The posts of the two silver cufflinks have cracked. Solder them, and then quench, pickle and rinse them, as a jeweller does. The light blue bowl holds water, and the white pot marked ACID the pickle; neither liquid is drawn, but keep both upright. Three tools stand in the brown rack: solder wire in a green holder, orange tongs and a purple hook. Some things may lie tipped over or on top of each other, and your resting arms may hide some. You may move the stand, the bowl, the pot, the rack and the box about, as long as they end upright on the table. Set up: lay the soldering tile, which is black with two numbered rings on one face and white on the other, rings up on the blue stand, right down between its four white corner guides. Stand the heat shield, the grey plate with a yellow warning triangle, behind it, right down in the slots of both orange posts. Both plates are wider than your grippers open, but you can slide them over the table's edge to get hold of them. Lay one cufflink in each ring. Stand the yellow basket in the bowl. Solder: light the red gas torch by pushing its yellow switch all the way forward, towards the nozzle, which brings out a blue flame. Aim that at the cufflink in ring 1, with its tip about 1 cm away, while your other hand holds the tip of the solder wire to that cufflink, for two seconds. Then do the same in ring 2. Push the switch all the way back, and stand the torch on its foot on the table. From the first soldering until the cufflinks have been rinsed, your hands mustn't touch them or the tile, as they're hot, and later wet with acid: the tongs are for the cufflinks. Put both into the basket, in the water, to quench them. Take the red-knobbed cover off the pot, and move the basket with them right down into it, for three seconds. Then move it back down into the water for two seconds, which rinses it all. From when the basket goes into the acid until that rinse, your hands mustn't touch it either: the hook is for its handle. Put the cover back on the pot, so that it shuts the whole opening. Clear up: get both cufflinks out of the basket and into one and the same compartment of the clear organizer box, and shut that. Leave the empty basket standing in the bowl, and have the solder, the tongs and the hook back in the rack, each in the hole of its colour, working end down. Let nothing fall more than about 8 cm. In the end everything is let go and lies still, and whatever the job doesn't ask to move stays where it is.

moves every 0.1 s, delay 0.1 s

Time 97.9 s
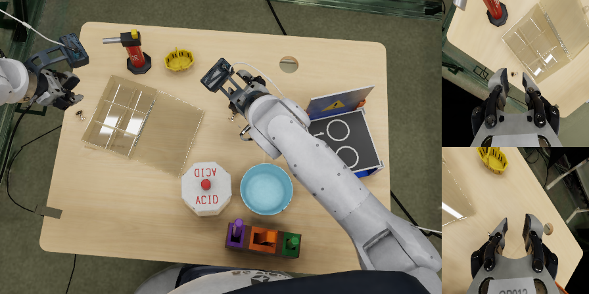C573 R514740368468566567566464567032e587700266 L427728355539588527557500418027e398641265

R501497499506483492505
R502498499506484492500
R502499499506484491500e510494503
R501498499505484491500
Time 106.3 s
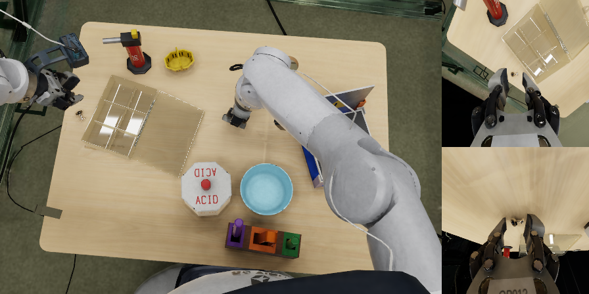C573 R515757353481598506468500405031e562658288 L427728355539588527557500418027e398641265

R500499500500500500476
R500500500500500500476
R500500501500500500476
hold
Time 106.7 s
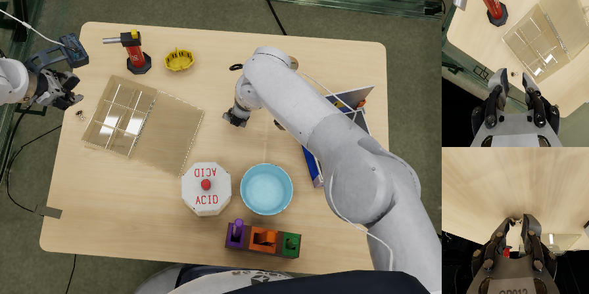C573 R515756353481598506468500405025e562658288 L427728355539588527557500418027e398641265

hold
hold
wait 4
R501479499501502500490
R501459498501503500490
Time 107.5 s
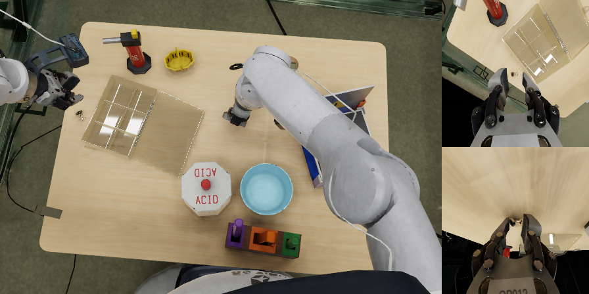C573 R515756353481598506467500406025e563655288 L427728355539588527557500418027e398641265

R506448498503509499490
R509453494504515499490
R514470489502517500490
R518484489500518501490
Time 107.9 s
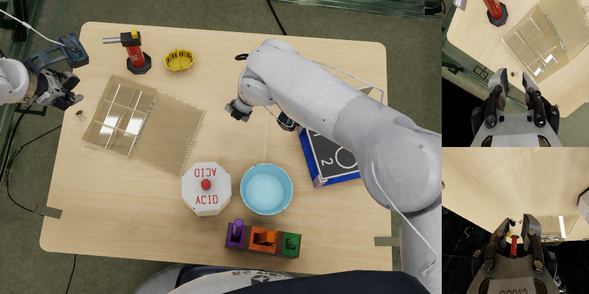C573 R517739351484598513452503413025e572637290 L427728355539588527557500418027e398641265

R520492489499518502490
R519492490500518502490
R520493490500519502490
R520493490499519502490e527493497
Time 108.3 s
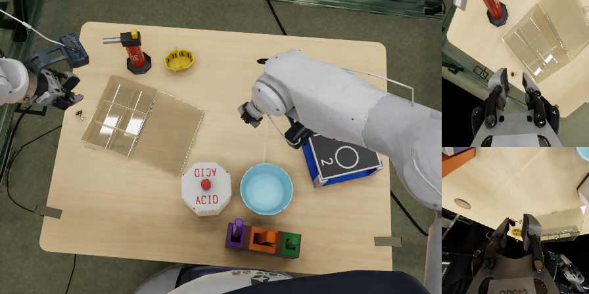C573 R525736347486598517429502429025e581630289 L427728355539588527557500418027e398641265

R520493491499519502490e528495496
R518493490499519503490
R518493490500518503490
R520492490500518502490
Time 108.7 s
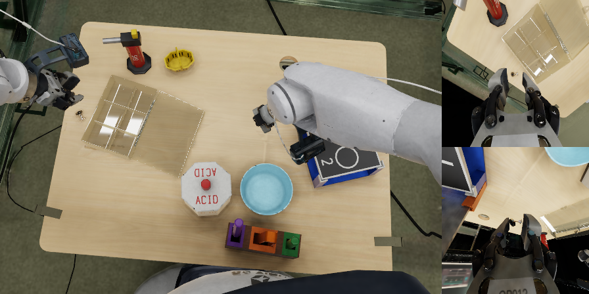C573 R533734343488597519412499452025e591628288 L427728355539588527557500418027e398641265

R519492490500519502490
R519493491500519502490
R519493490499518503490
R519493490500518503490
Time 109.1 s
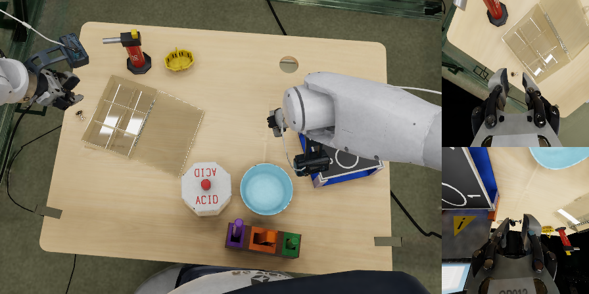C573 R541731339492597521402496479025e600627285 L427728355539588527557500418027e398641265

R520493491500519502490
R519493490499519502490
R519494490500519502490
R518495489500519502490e515495491
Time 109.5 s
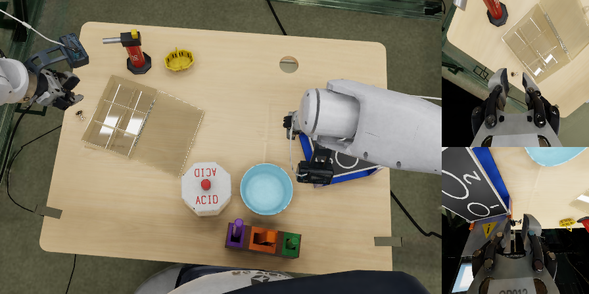C573 R550729336495597523400494508025e609628282 L427728355539588527557500418027e398641265

R518495489499518503490e513492491
R522492493500518501490
R522494491500519501490
R519494490500518502490
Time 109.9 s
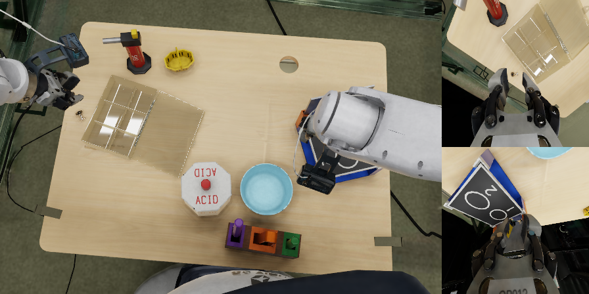C573 R558727332499597523407491535025e616627278 L427728355539588527557500418027e398641265

R520495490499518502490e511491489
R522493492500519502490
R524500507499511498490
R524508520497502494490e486493507
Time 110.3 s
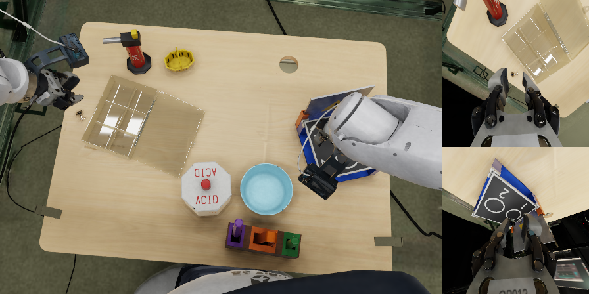C573 R566725329502598521419489558025e620626274 L427728355539588527557500418027e398641265

R522510522497500494490e479490511
R516512518498499495490
R510515513499498496490
R506517508499498497490
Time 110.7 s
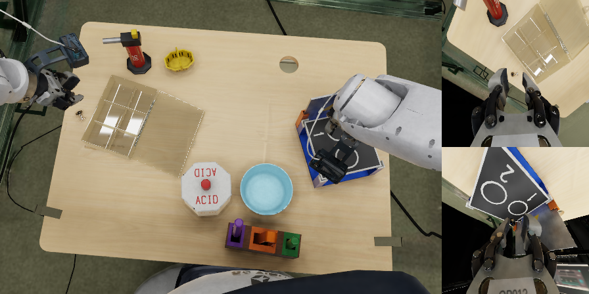C573 R572730336509598518418497557025e614624278 L427728355539588527557500418027e398641265

R505514506e481493508
R503511505499499499490e479488507
R506503505
R505503503
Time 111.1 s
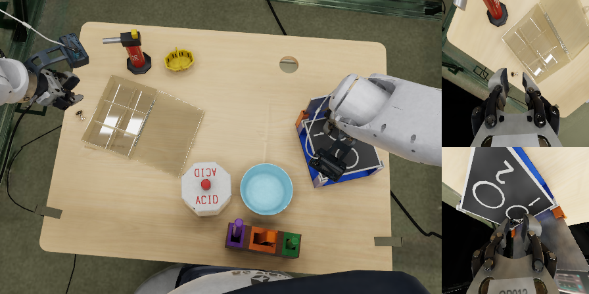C573 R573735338510598516417499556025e608624281 L427728355539588527557500418027e398641265

R502504501e487492502
R501506500e483490504
R504504501
R504505502
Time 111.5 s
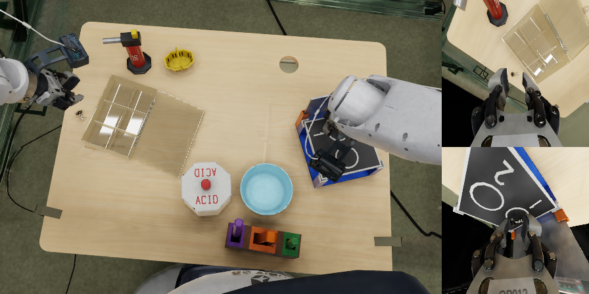C573 R573737338510598516417499555025e604622282 L427728355539588527557500418027e398641265

R501505501
R501504500e489495502
Re490494501
R503498501
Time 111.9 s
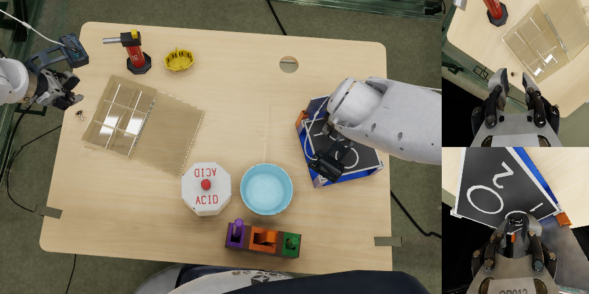C573 R573739338510598516417499555025e602621283 L427728355539588527557500418027e398641265

R502498501
R501499501
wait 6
R501499500500500500514 L493512498502502497511
R501499500500500500513 L486524496503505495511
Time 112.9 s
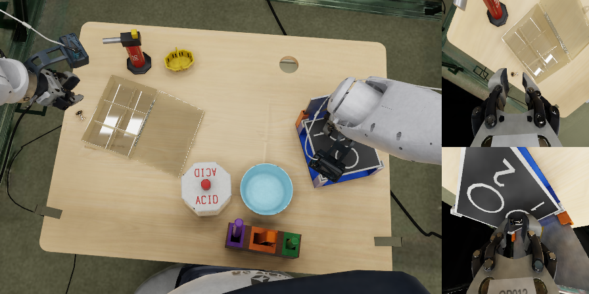C573 R574739338510598517417499555025e601621283 L427729355541587528556501417029e398642265

R500499500500500500510 L479534491502505495518
Re490493500 L480533492502505495513
R500499500e488491500 L486522494500502498508
R502498501 L494509498
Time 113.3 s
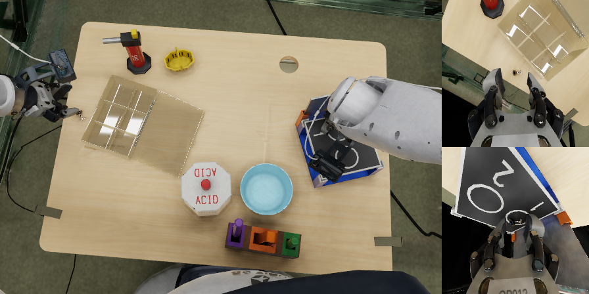C573 R574739338510598516417499556036e599619283 L421739353549583528549501413048e400648267

R502484499
R502470498
R502469499
R510478490498503504500e507479485
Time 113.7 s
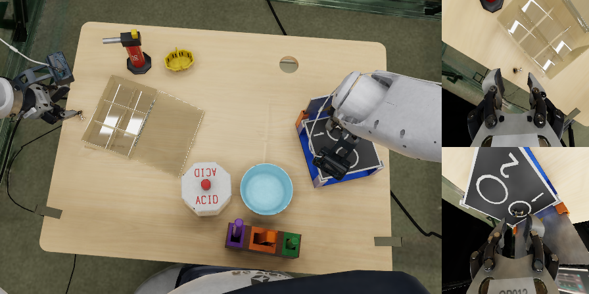C573 R575732338511598516417500556036e599614280 L420740353549583528550500413049e400649268

R518484479495506507500e516480482 Le501494503
R526486477495507507500 Le501494504
R524489476495507508500
R525490475495507508500
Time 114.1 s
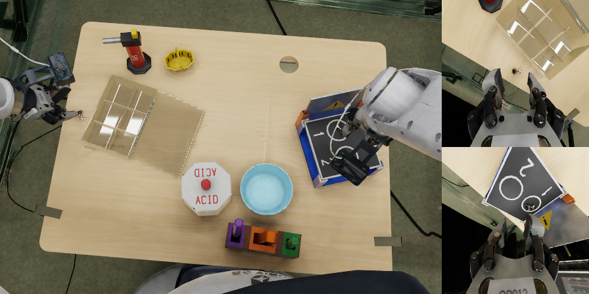C573 R582725330503600510422496562036e606607273 L420741352549583528550500413049e401648268

R525491474495507508500
R515494484497504505500
R515494484497504506500e510493486
R519493478495505508500e515493481
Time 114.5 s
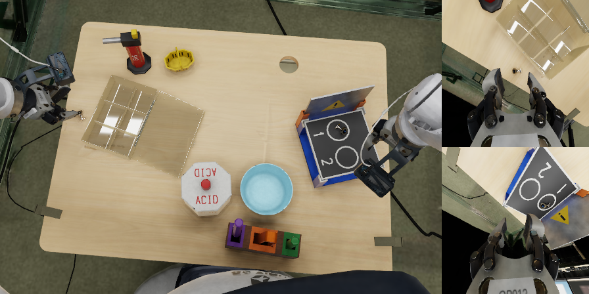C573 R590722322494600503427493568036e615605265 L420741352549583528550500413049e401647268

R526492477495507507500
R516495485497505505500 Le502494504
R512496487497503504500 Le502493504
R511496486497503505500 L499501498
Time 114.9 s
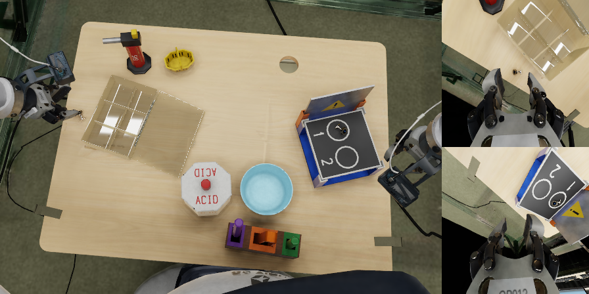C573 R597719314485599498433491574036e621603259 L420740353549582528550500413049e401646269

R512496488498504504500
R509496490498503503500
R506497492498502503500
R505498493499501502500
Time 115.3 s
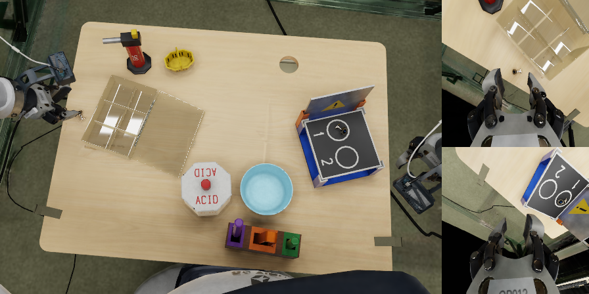C573 R601718310480598495437491577036e624603255 L420740352549583528550500413049e401646270

R505498495499501502500
R504498495
R505499496499502502500e499497497 Le502495504
R504499495e499497497 Le503494505
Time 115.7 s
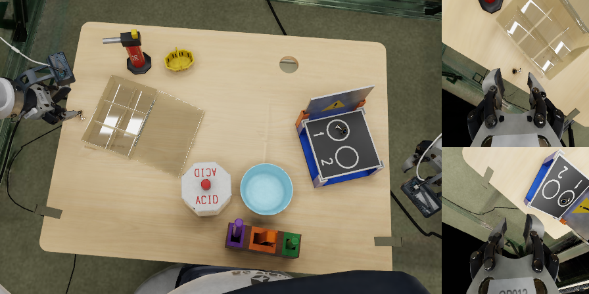C573 R603717308477597494438490578036e625602253 L420740352549583528550500413049e401645270

R504499496
R501499498
hold
hold
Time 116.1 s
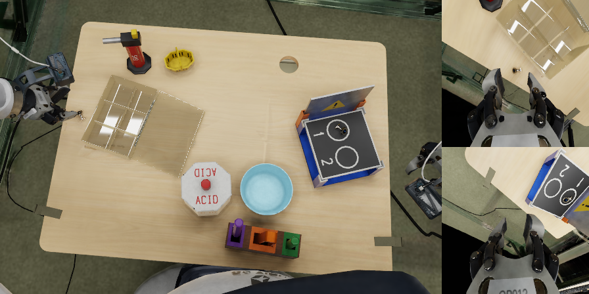C573 R605717307477597494439490579036e625602252 L420741352549583528550500413049e402644271

hold
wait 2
L500507501500506499500
L501514500500513499500
L497521498499509501500
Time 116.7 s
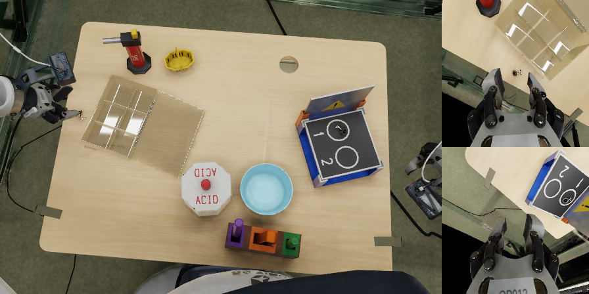C573 R605717307477597494439490579036e625602252 L421741353552582525543500410049e404646273

L495521499499504502500
L496519498
L498515498500502501500
L497512497
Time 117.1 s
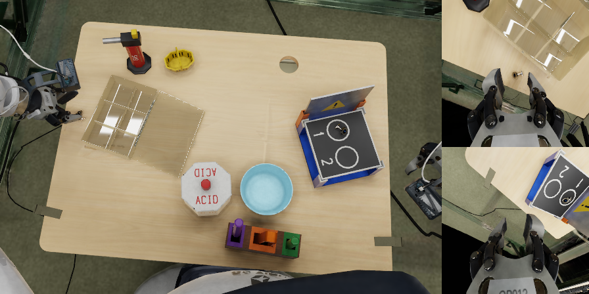C573 R605717307477597494439490579036e625602252 L421748353553582521536500407049e411653278

L497510498
L497510498
L498510498e509507506
L498510498e510507506
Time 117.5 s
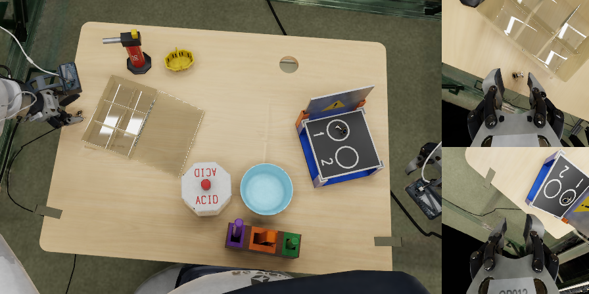C573 R605717307477597494439490579036e625602252 L421751353554582521536501407049e413656279

L496509497
L497505498
L498504498
L498502498499500500460
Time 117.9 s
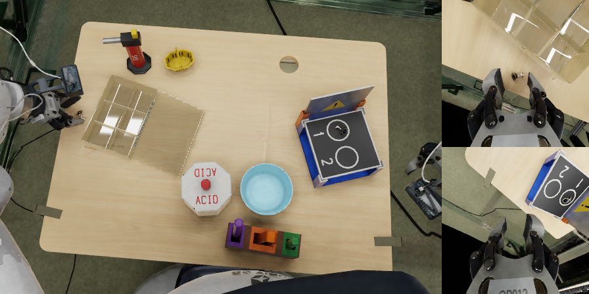C573 R605717307477597494439490579036e625602252 L421754353553582521536501407049e416658280

L498502498499500500460
L498502498499500501463
L499502498499500501482
L499501498499500500491
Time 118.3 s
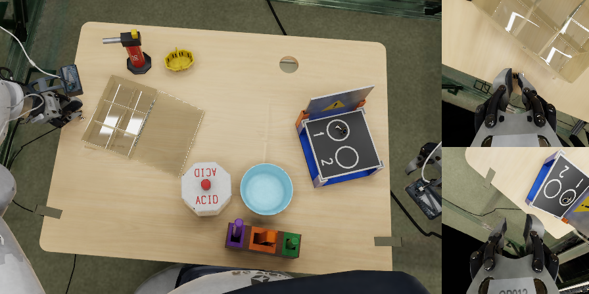C573 R605717307477597494439490579036e625602252 L421754353553582521536501407009e416659281

L499501498500500500491
L498502498500500501491
L499502498
L499502498
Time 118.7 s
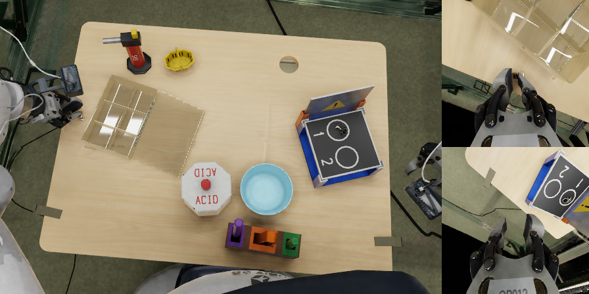C573 R605717307477597494439490579036e625602252 L421754353553582521536501407009e416658280

L499502498
L499501498
L499501498
L499502498
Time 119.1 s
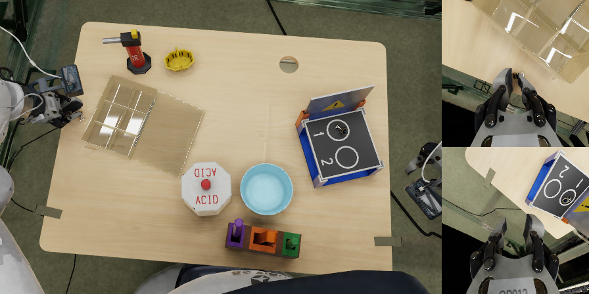C573 R605717307477597494439490579036e625602252 L421754353553582521536501407009e416658280

L498502499
L498501499
L499502498
L499502498
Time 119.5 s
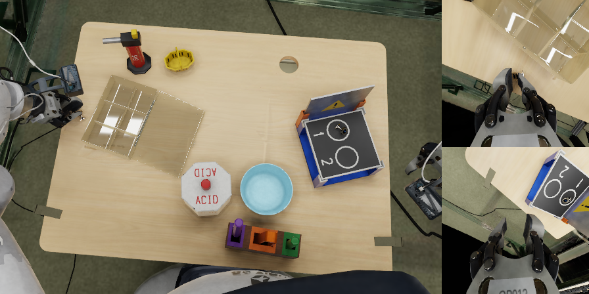C573 R605717307477597494439490579036e625602252 L421754353553582521536501407009e416658281

L499501498
L498501498
L498502498
L498502498
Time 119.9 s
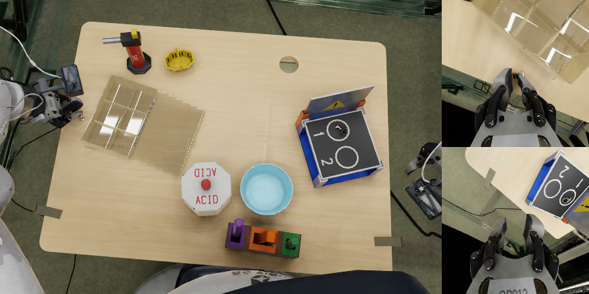C573 R605717307477597494439490579036e625602252 L421754353553582521536501407009e415658280

L499502498
L499502498
L499502498
L500482497
L501462497499499500491
L517452500500497499491
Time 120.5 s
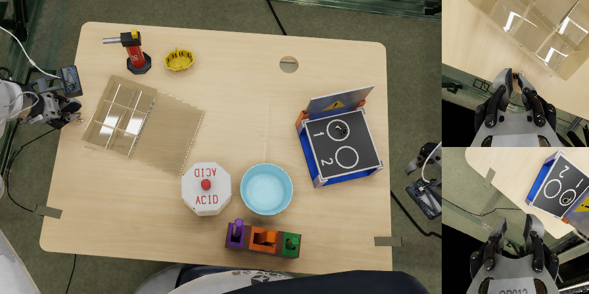C573 R605717307477597494439490579036e625602252 L420750352552583520536500407009e412653279

L533458497499496500491
L543474494499498499491
L542487494501499498491
L538496492500498499491
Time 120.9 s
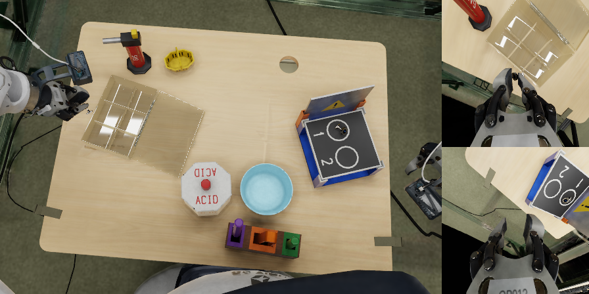C573 R605717307477597494439490579036e625602252 L432737351550584522541500409009e403639273

L522497494
L523497494
L528497495501498500491
L538496493500498499491
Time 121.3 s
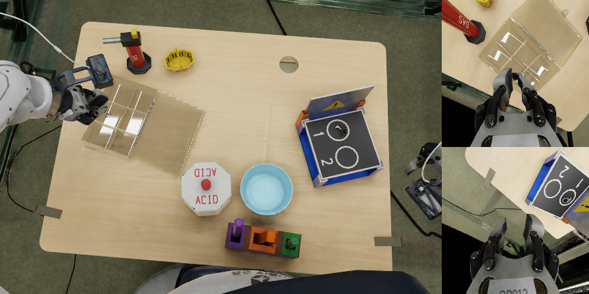C573 R605717307477597494439490579036e625602252 L443736349550584524544500410009e402636271

L524497495
L523497495500499500491
L529498495
L539496492500499499491
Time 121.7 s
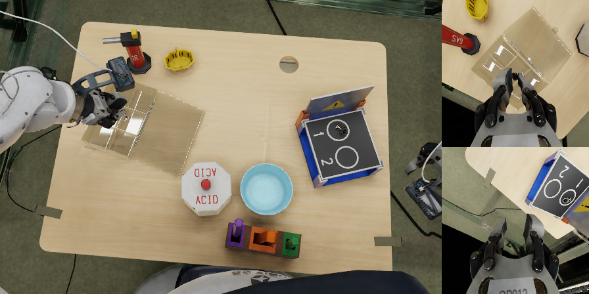C573 R605717307477597494439490579036e625602252 L454735347549584526547500412009e402635271

L524497495
L524497495500500500491
L529497495501498500491
L540496492501499499491e503506504
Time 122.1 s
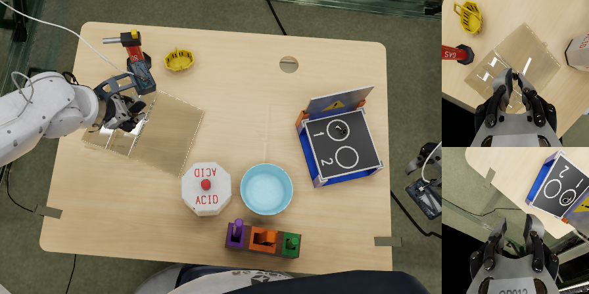C573 R605717307477597494439490579036e625602252 L465734345548583527549500413009e403635273

L524498494e501507502
L525498494499499499491
L529499495500497500491
L539498491500499499491
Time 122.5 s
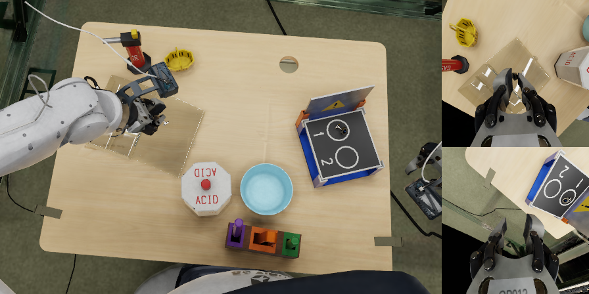C573 R605717307477597494439490579036e625602252 L476733344548583529552500415009e405636275

L523499493
L523499494499499500491
L529499494
L540498490500499500491e512510511
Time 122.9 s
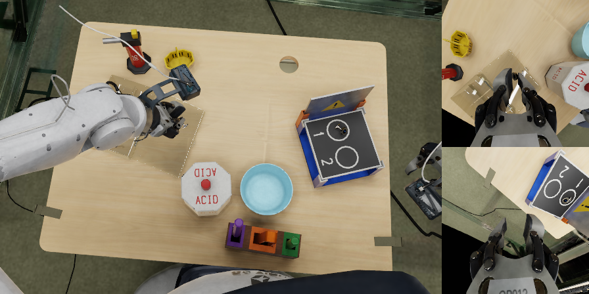C573 R605717307477597494439490579036e625602252 L488732342547583531554500416009e408637278

L523499494e506509505
L524499493500499499491
L529499495
L539498491500499499491
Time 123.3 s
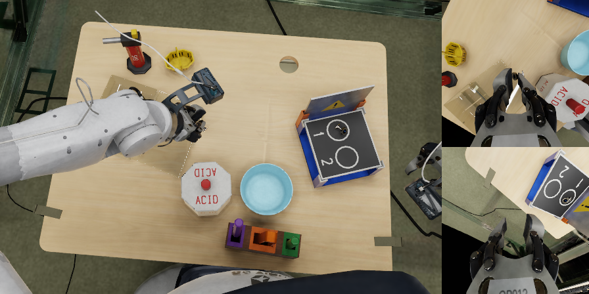C573 R605717307477597494439490579036e625602252 L499732340546583533557501418009e412639282

L523499494
L523499493
L529499494499498500491
L538497492500498500491
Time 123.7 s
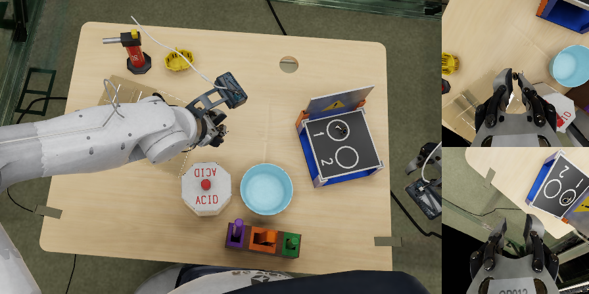C573 R605717307477597494439490579036e625602252 L510731337546582534558501419009e418641286

L523499495e512511506
L523499495500499499491e512512505
L529499495499497499491
L537498492499498500491
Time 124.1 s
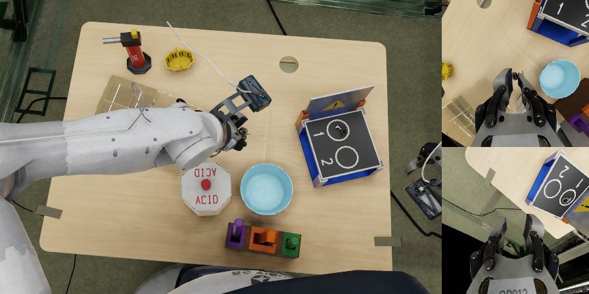C573 R605717307477597494439490579036e625602252 L522730336545582535561501421009e425644290

L523499496
L522499496500499500491
L528499496500497500491
L538498492500498499491e528514507
